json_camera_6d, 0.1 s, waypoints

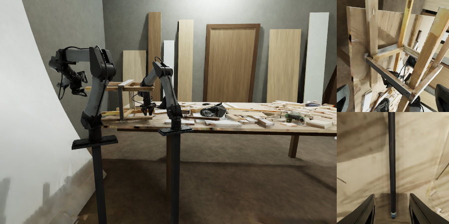R -162 27 1340, 4 96 29, 93 8 -37, 40. L -501 -143 1010, 15 43 89, -18 -88 45, 98. Camera 333, 1 -98 -20
{"right": {"position": [-0.162, 0.027, 1.340], "rotation": [0.377, -0.285, 0.881, 0.925, 0.078, -0.371], "gripper": 0.040}, "left": {"position": [-0.501, -0.143, 1.010], "rotation": [-0.973, 0.223, 0.055, -0.175, -0.875, 0.451], "gripper": 0.098}}

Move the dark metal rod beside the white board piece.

{"right": {"position": [-0.159, 0.043, 1.347], "rotation": [0.366, -0.287, 0.885, 0.930, 0.090, -0.356], "gripper": 0.040}, "left": {"position": [-0.501, -0.143, 1.010], "rotation": [-0.972, 0.231, 0.053, -0.182, -0.871, 0.456], "gripper": 0.098}}
